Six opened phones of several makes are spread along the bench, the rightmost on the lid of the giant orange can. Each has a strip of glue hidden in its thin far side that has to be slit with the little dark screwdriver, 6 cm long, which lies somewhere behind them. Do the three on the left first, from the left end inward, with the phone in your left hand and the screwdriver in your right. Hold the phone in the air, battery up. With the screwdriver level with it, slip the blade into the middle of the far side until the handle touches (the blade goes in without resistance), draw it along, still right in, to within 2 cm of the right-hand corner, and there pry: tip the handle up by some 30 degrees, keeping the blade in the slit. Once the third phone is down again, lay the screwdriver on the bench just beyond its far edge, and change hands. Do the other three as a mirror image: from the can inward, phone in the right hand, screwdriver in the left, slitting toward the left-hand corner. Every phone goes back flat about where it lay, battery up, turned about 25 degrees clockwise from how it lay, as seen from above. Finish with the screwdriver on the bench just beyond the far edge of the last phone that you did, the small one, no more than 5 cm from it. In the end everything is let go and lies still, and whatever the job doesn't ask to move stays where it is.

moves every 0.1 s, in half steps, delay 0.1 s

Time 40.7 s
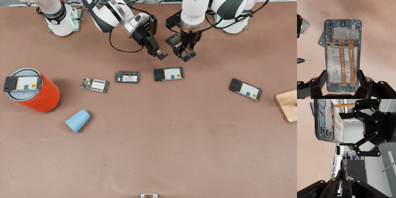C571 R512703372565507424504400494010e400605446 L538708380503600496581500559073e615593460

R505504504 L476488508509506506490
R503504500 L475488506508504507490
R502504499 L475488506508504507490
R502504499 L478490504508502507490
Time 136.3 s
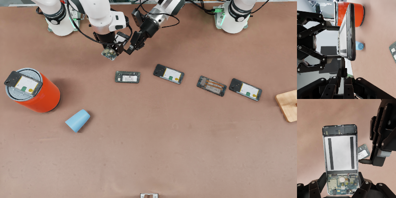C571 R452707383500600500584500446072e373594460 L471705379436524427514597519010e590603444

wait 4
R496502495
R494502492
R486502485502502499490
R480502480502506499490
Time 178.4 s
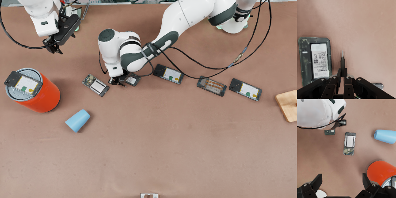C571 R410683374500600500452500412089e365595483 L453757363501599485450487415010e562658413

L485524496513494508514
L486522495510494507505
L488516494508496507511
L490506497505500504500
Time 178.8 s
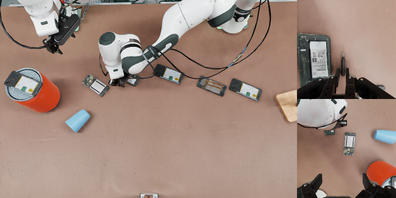C571 R410682374500600500452500412089e365595483 L452760363499599488453489412016e562660413

L494496499504502502510
L498492501502502499505
L504494502500502497505
L507496502
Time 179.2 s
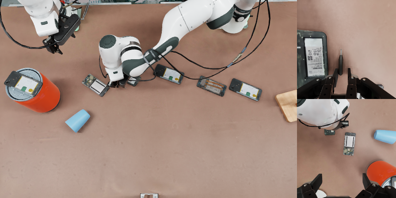C571 R410683374500600500452500412089e365595483 L450760363496599490453490412025e561663412

L507498502
L507498502
L506498501
L503496500
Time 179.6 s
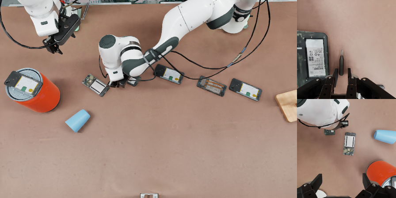C571 R409683374500600500452500412089e365595484 L451760363497600491453490412025e561663413

L503496500
L502496499
L502496499
L502496499
L502496499
L502496499
L503498498
L503498498
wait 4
L501492502
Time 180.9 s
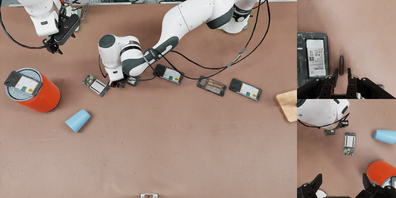C571 R410683374500600500452500412089e365595484 L451760363498599490453490412025e561663413

L501484504
L505462506
L509444508
L520412510500500500521
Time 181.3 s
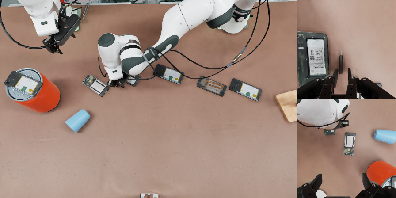C571 R410683374500600500452500412089e365595484 L451757363498599490453490413025e561661413

L534388512500500500521
L553364511502500499540
L570350510502500499532
L574356512502500499540
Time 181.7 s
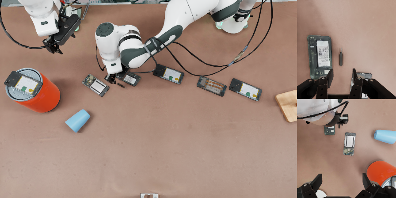C571 R410683374500600500452500412089e365595484 L453740362497599489453489413051e565650413

L575370514502500499534
L563406518503502498521
L547438517504502499509
L527474517
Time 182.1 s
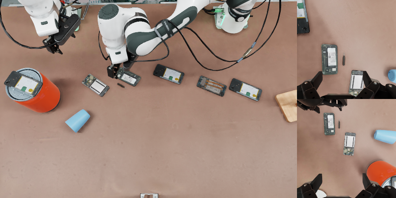C571 R410683374500600500452500412089e365595484 L461719362498599488454489412089e573634414

L514496515
L505508514
L501508512
L497504510
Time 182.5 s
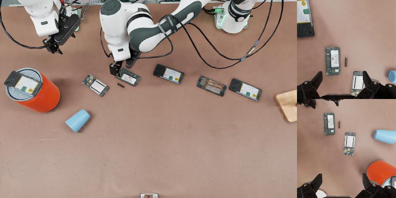C571 R410683374500600500452500412089e365595484 L464717363499599489453490412089e576630414

L496502508
L496502505
L497502502
L496502501
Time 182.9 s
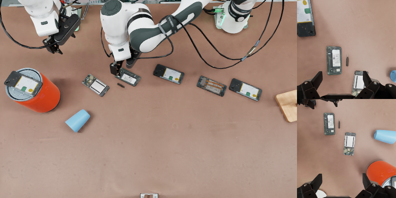C571 R410683374500600500452500412089e365595484 L465717364498600490453491412089e577630414

L497502500
hold
hold
hold
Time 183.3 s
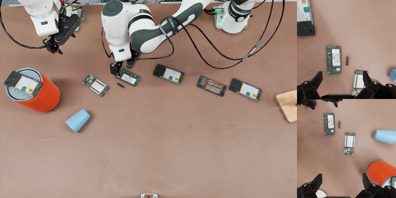C571 R410683374500600500452500412089e365595484 L464717364497600491453490412089e577630413

hold
hold
hold
hold
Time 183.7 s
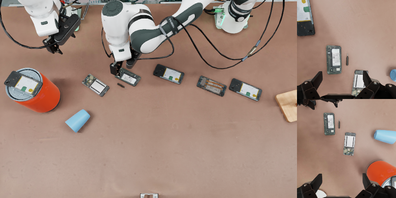C571 R410683374500600500452500412089e365595484 L464717364497600491453490412089e577630413

hold
hold
hold
hold
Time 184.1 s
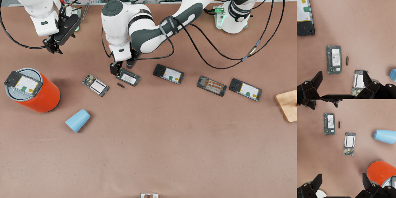C571 R410683374500600500452500412089e365595484 L464717364497600491453490412089e577630413

hold
hold
hold
hold
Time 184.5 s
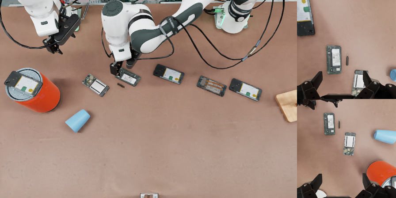C571 R410683374500600500452500412089e365595484 L464717364497600491453490412089e577630413

done
